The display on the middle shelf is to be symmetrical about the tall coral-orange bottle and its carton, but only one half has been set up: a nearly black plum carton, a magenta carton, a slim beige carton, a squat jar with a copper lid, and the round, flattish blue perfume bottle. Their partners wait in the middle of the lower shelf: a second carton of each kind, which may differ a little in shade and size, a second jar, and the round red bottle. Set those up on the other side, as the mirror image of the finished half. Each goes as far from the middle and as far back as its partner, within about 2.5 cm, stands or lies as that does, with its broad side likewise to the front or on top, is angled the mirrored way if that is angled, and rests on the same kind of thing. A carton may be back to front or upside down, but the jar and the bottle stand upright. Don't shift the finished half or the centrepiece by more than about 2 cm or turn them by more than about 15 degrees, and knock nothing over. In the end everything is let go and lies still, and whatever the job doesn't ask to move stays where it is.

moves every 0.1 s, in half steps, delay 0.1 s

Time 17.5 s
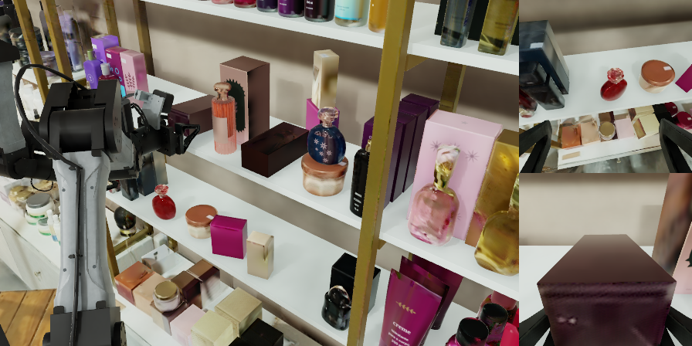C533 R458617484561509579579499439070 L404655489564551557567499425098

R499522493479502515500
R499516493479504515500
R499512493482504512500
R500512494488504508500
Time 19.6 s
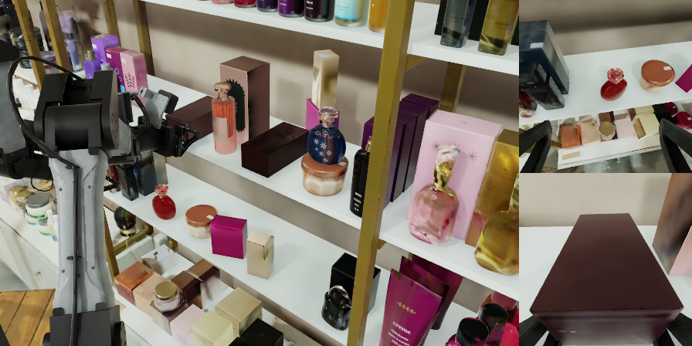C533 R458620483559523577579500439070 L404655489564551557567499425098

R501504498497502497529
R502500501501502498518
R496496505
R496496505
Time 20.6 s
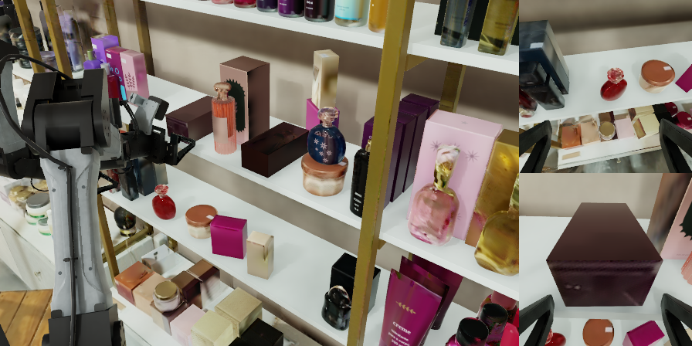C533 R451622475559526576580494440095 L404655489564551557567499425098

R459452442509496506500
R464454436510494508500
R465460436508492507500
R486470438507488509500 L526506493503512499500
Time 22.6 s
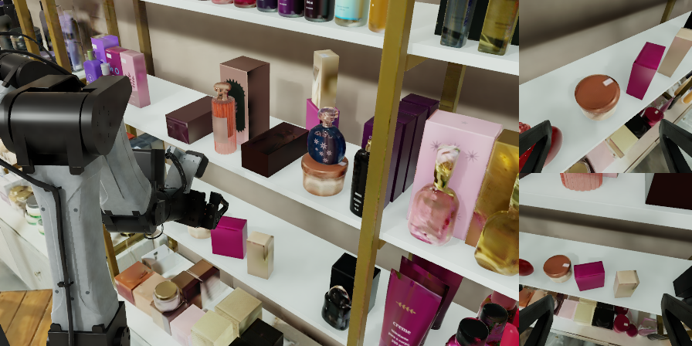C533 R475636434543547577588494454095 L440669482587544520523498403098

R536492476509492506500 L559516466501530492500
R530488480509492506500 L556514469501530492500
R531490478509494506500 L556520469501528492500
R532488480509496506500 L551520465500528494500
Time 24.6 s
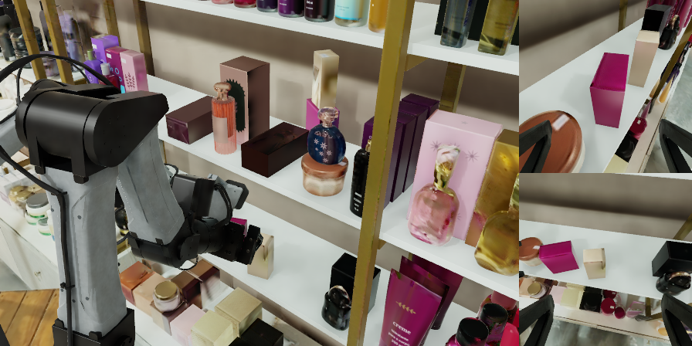C533 R490642420541553574588498453095 L460676473593535493493499400098

R498492504 L502500494
hold
hold
hold
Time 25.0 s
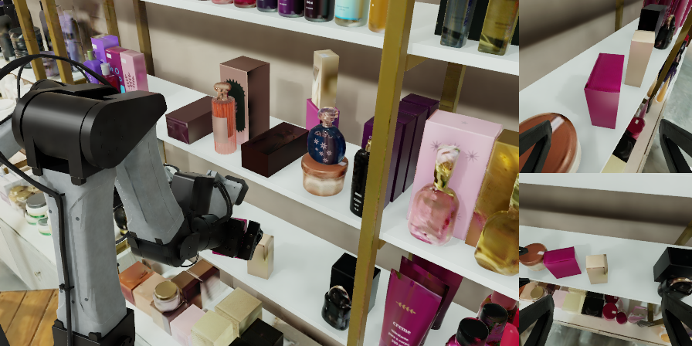C533 R490641420541551576588499453095 L460676472593535492492499400098

hold
hold
L518504503500508500480
L537508504501518498480
L554514500500524500489
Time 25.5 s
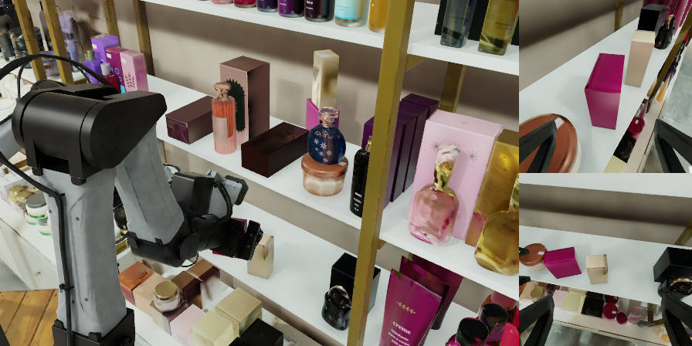C533 R490641420541551576588499453095 L462676474593534490490500401079

L559520487499526502500
L554526474496522505500
L546528471493518506500
L538526475493512506500
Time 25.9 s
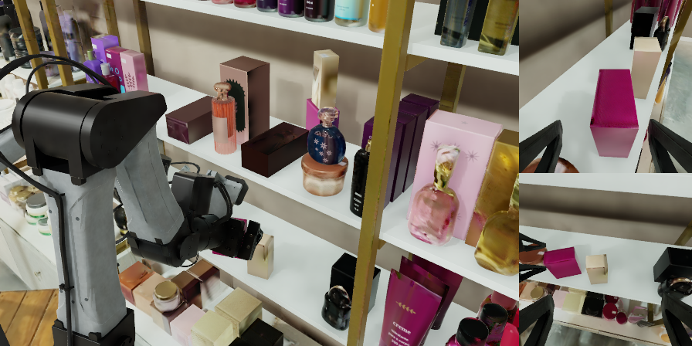C533 R490641420541551576588499453095 L473678473592533480478502403079

L524518484494508504500
L520514489497504503500
L519510490
L518508492
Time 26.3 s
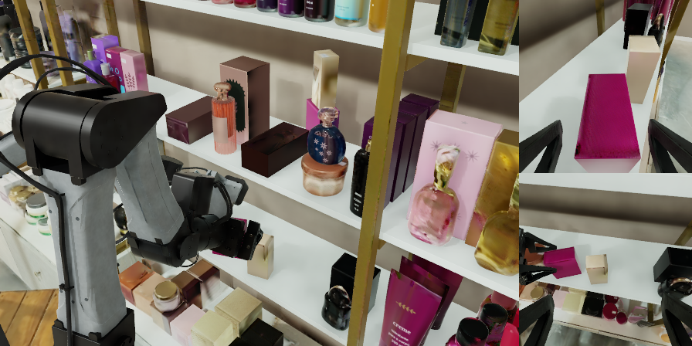C533 R490641420541551576588499453096 L477680471591534476474501403079

L518508492
L517508496
L518508499
L517508500
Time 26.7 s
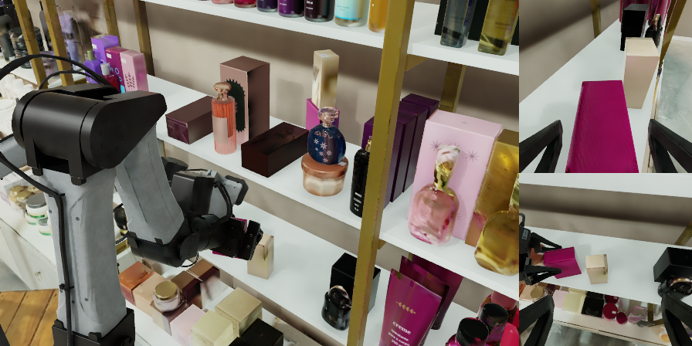C533 R490641420541551576588499453096 L480680469591533474472501404079

L514508503497496503500
L507508505497496503500
L502508505496496505500
L500506504496496505500
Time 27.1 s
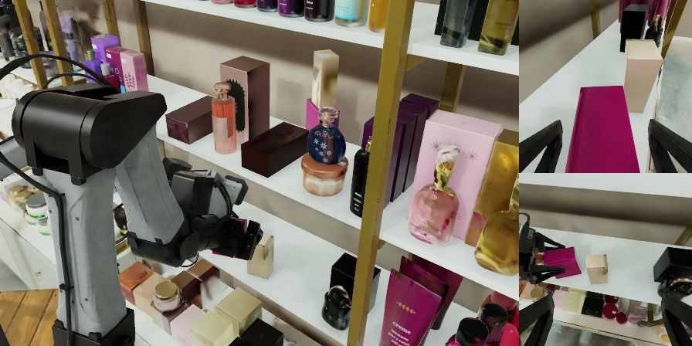C533 R490641420541551576588499453096 L482681468590534474472501404079

L500506504497496503500
L501502507
L501502507
L500502504
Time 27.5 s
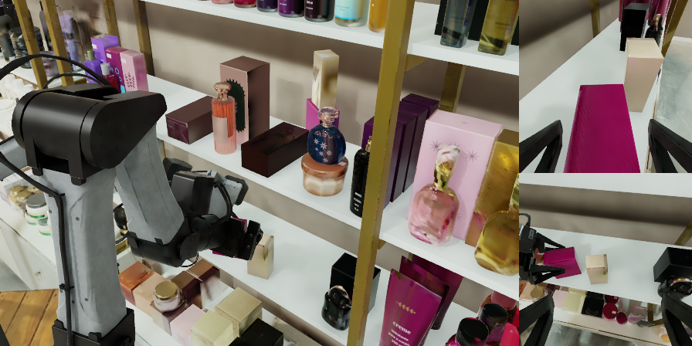C533 R490641420541551576588499453096 L482681469590534474472500404079

L500502504
hold
hold
hold
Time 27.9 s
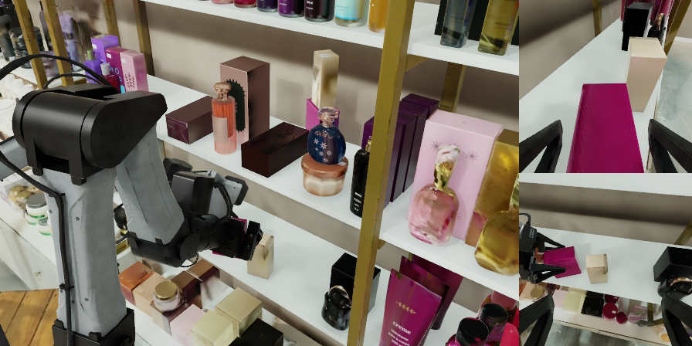C533 R490641420541552575588499453096 L482682469590534475473499404079

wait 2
L500500500502500501495
L500500500502500501495
L500500500502500501490
L500500500500500500490
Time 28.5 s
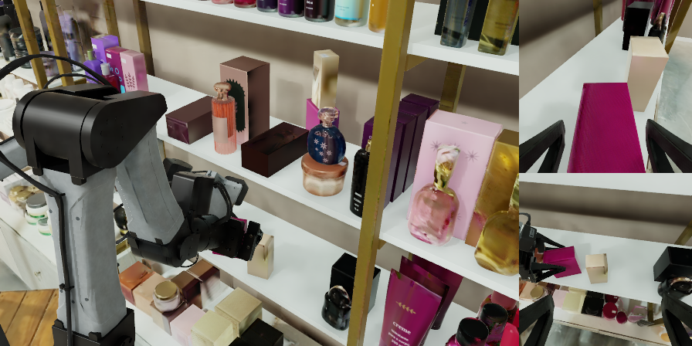C533 R490641420541552575588499453096 L482682469590535475474499404072

L500498500500500500490
L500498500500500500490
L500498500500500500490
L500498500500500500490
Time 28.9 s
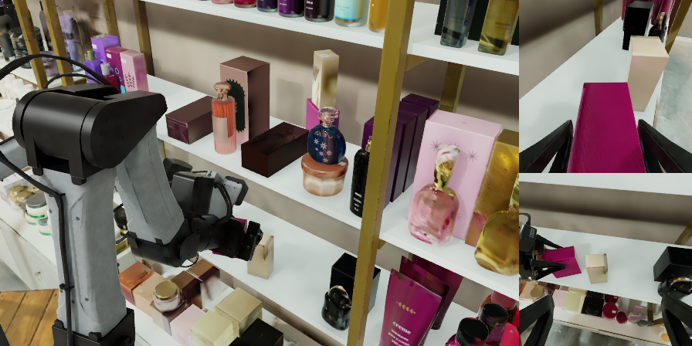C533 R490641420541552575588499453096 L482682469590535475474499404055

L500498500500500500490
L500498500500500500490
L500498500500500500490
L500498500500500500490
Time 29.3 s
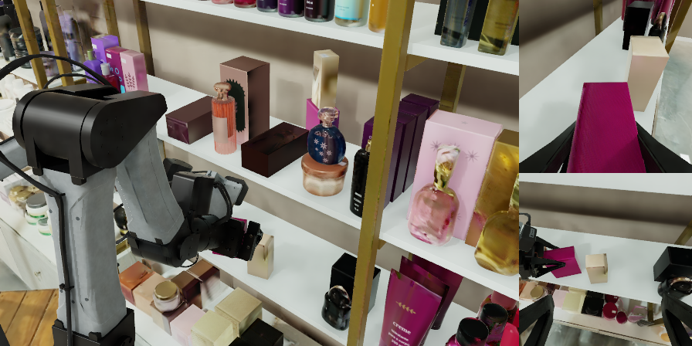C533 R490641420541552575588499453096 L482682469590535475474499404041

L500498500500500500490
L500498500500500500490
L500498500500500500490
L500498500500500500490
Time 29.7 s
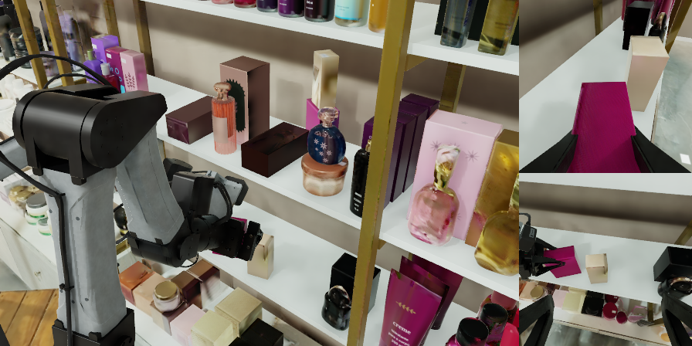C533 R490641420541552575588499453096 L482682469590535475474499404035

L500498500500500500495
L500498500500500500495
L499476497504500495495
L498456495506500491505
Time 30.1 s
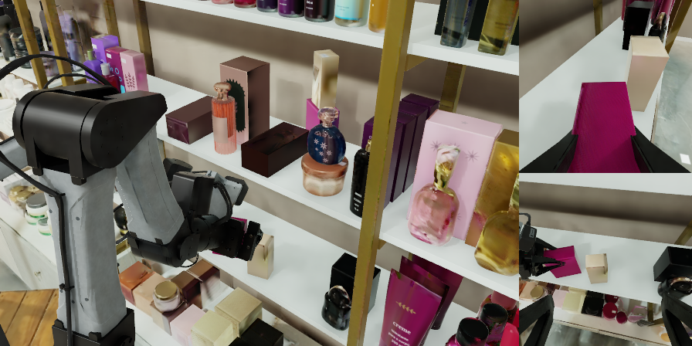C533 R490641420541552575588499453096 L482682469590535475474499404035

L473438481506498491500
L457422472504494491500
L443402466505492487500
L442384472510488480500
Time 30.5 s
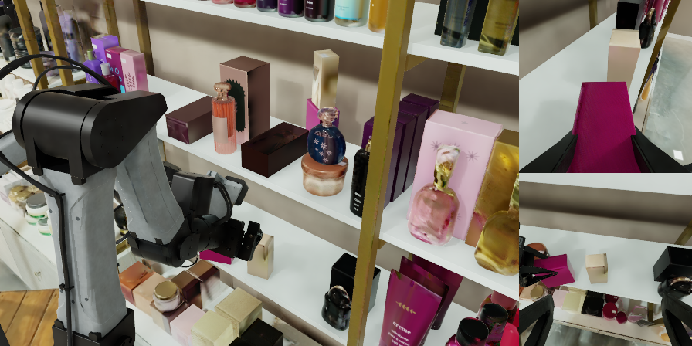C533 R490641420541552575588499453096 L471681461589539476476493403035

L441358487516486476500
L439342497518484473500
L439330516519482473500
L468364530519486475500
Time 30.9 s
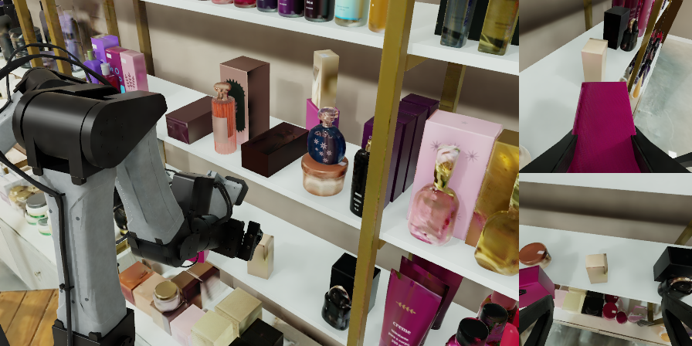C533 R490641420541552575588499453096 L458668454590539481482493402035

L467366534518484477500
L458366530515484480500
L434352525509480484500
L437338537511478483500
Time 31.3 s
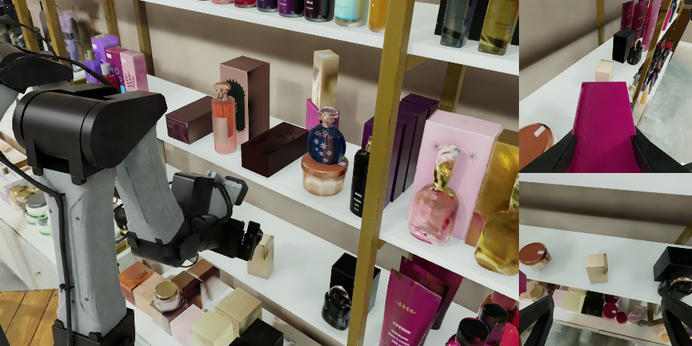C533 R490641420541552575588499453096 L448649457593535492492499400035

L440340541510478485500
L439354538507476488500
L436368535501474492500
L436374536499472493500
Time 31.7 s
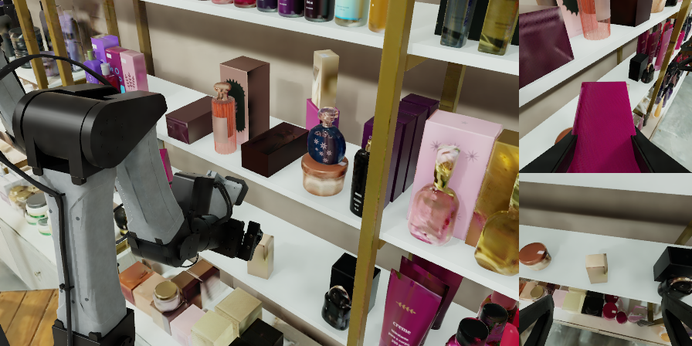C533 R490641420541552575588499453096 L438624463596528507506505400035

L438374542498470495500
L446378549498468495500
L453382557498468495500
L472386569499468493500
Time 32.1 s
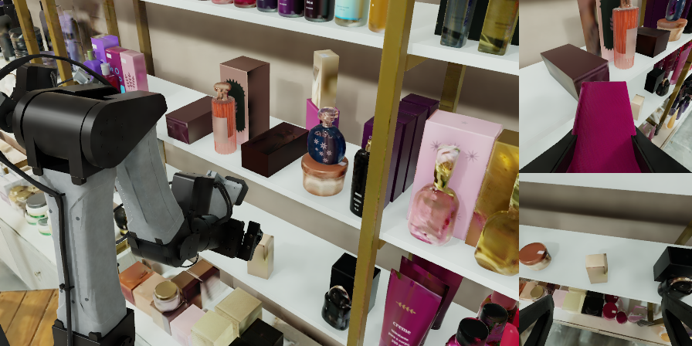C533 R490641420541552575588499453096 L429606470594525522522505402036

L482386577501466492500
L500398586503468493500
L511404595506468491500
L525420599506472490500
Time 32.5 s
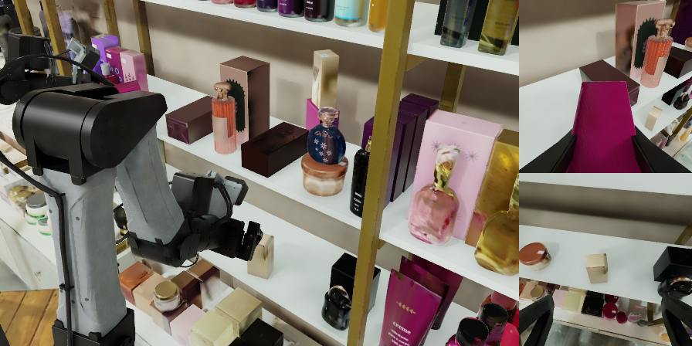C533 R490641420541552575588499453096 L428593481590525536536504407036

L536440599506474490500
L534454581506480491500
L543452576510484491500
L552446575513488488500
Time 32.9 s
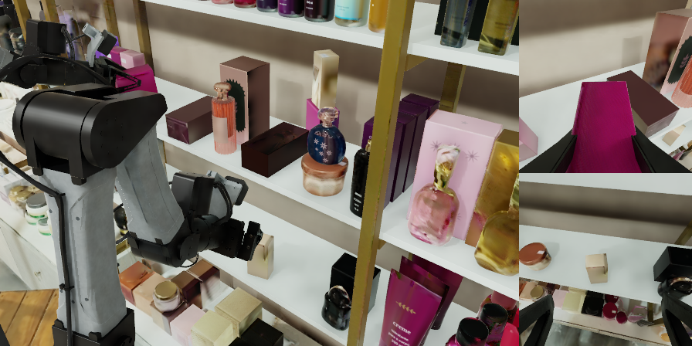C533 R490641420541552575588499453096 L432593494585527545546502411036

L562444581513490488500
L547446564513492488500
L549446561516494487500
L556450559516498487500
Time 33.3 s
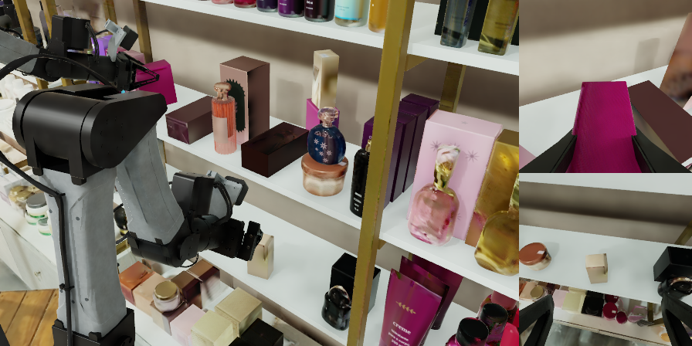C533 R490641420541552575588499453096 L439593504583528548549502413036

L569454569513500488500
L558454554513500488500
L558456547513506490500
L564458545513510490500
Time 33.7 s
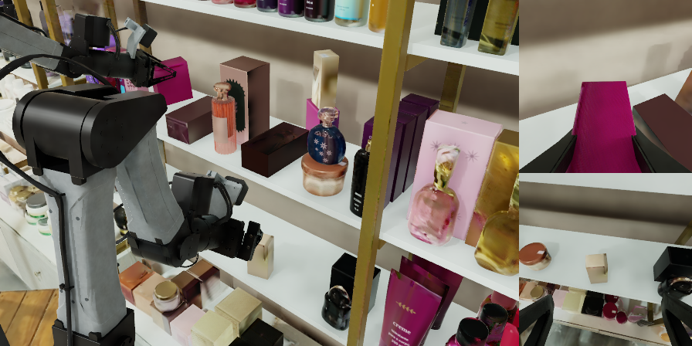C533 R490641420541552575588499453096 L449594513584528547549502413036

L578464553512516492500
L587472542509526495500
L592478529508536497500
L571474511508532497500
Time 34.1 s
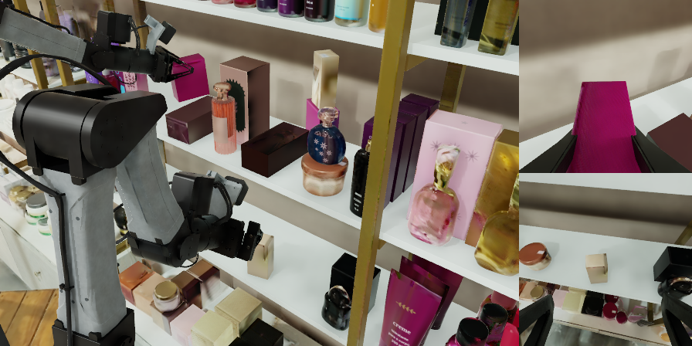C533 R490641420541552575588499453096 L460595522587528541542501409036

L569476496507540499500
L568480487506546500500
L571480484506552500500
L566488475506554502500
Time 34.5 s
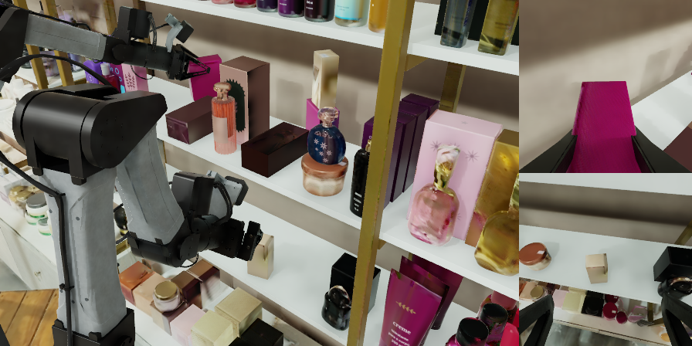C533 R490641420541552575588499453096 L469596524591530528528501404036

L555502466503552503500
L545510464503546503500
L529506466502536501500
L516508472502524501500
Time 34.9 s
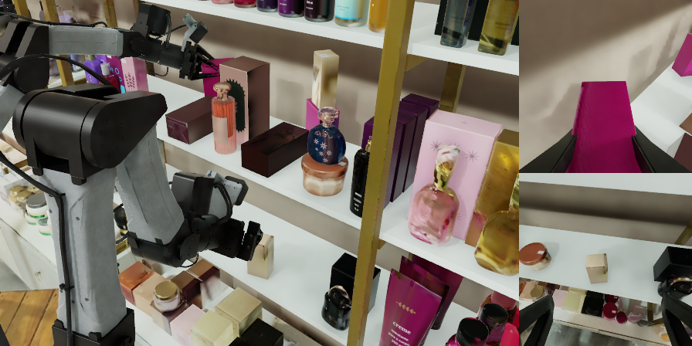C533 R490641420541552575588499453096 L477599522594534507507501400036

L509504478503516499500
L508498486504512495500
L509496489505510493500
L510500491505508493500
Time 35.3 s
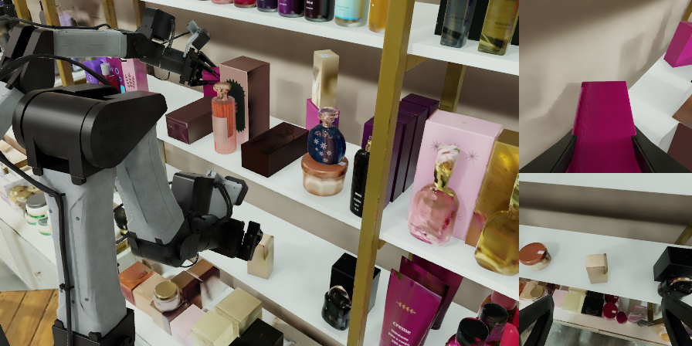C533 R490641420541552575588499453096 L477602521593536503504499400036

L510504491502508494500
L509504493502508494500
L509502493505508493500
L509498493505508493500
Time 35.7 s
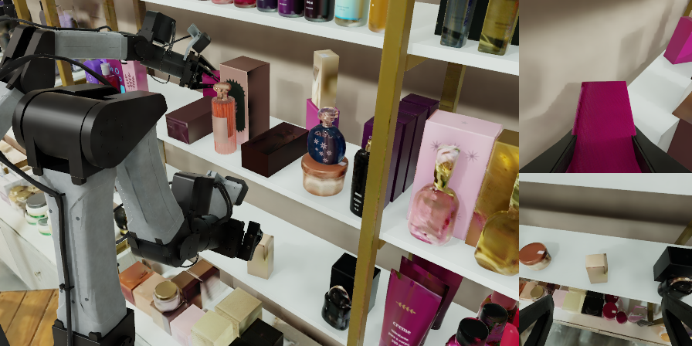C533 R490641420541552575588499453096 L476604521593537503504497400036

L509498493505508493500
L509498493504506495500
L509498493504506495500
L509498493504506495500
L509498495502506494500
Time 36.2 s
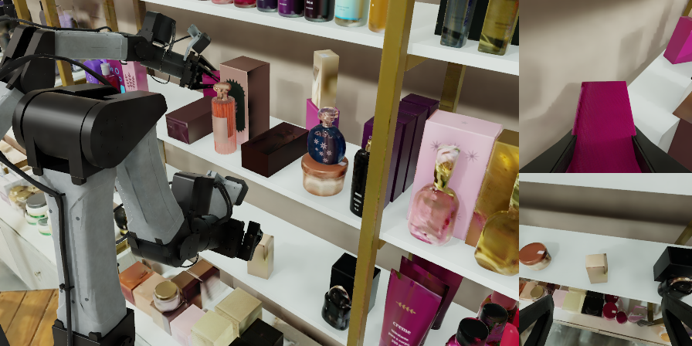C533 R490641420541552575588499453096 L477604520593537502503498400036

L507498494502506494500
L506498496502504496500
L503496497
hold
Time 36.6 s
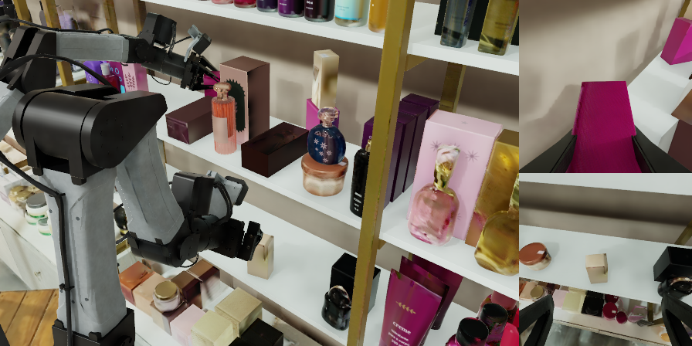C533 R490641420541552575588499453096 L478605520594535500501499400036

hold
hold
hold
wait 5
L499498502500500500540
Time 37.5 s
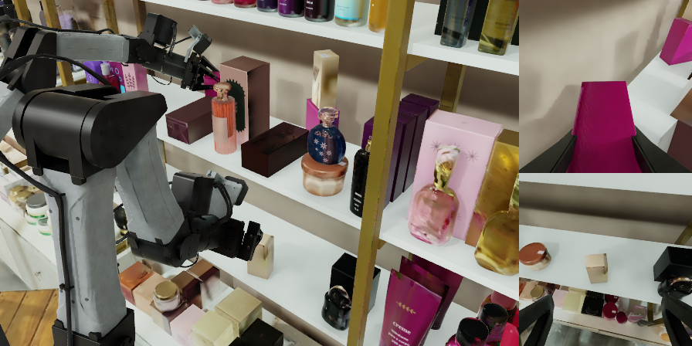C533 R490641420541552575588499453096 L478605519594535500500499400036

L499498502500500500540
L499500502500500500526
L498504504
L497506503
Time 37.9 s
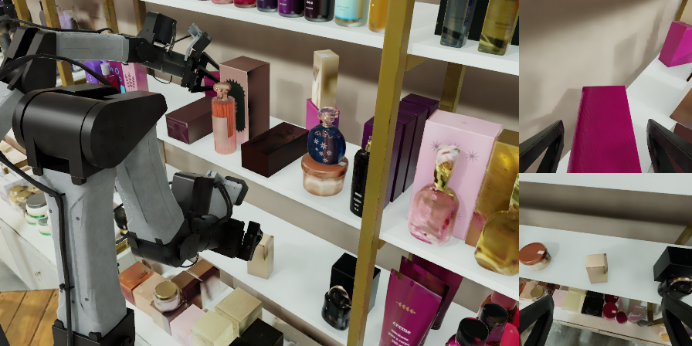C533 R490641420541552575588499453096 L478603519594534500500500400077

L497506501
L497510501
L497510501
L493482501497498497500
L489454500497496490500
L488436497499494482500
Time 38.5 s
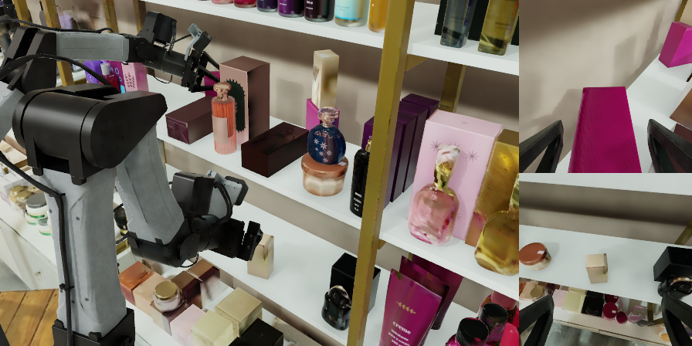C533 R490641420541552575588499453096 L478603520594533500500499400077

L487420495501494477500
L487398495508492471500
L489378495514492467500
L491378496514490465500
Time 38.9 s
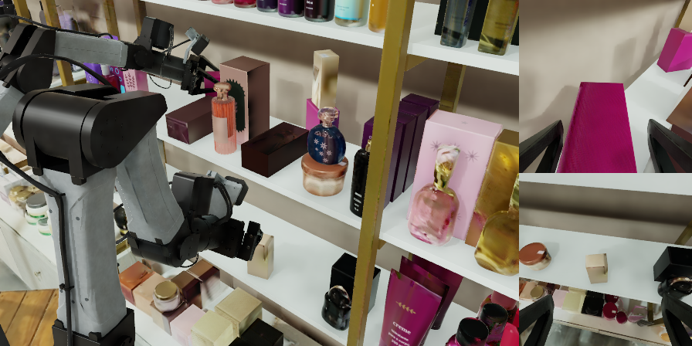C533 R490641420541552575588499453096 L477602518596527501503496400077

L493386497514490465500
L494400493514490465500
L494406489515488467500
L492408482515488467500
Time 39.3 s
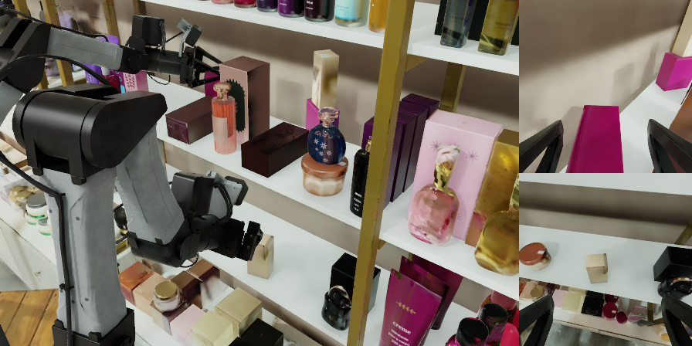C533 R490641420541552575588499453096 L477596518599516505505497400077

L489402478516486466500
L490400461518488466500
L486402449518490466500
L479412435518494471500
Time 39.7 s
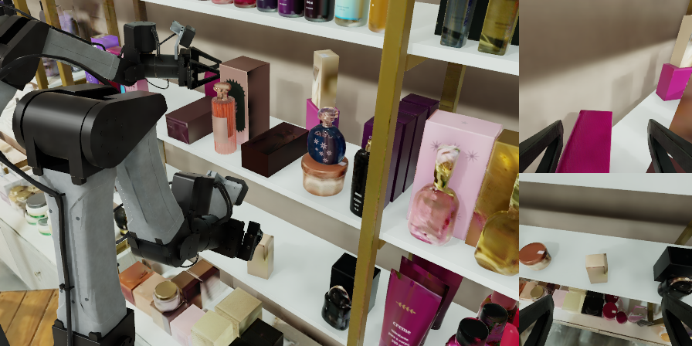C533 R490641420541552575588499453096 L476593513599505509509499400077

L471418428518496473500
L465428421516498476500
L463434416515498480500
L473434439514498482500
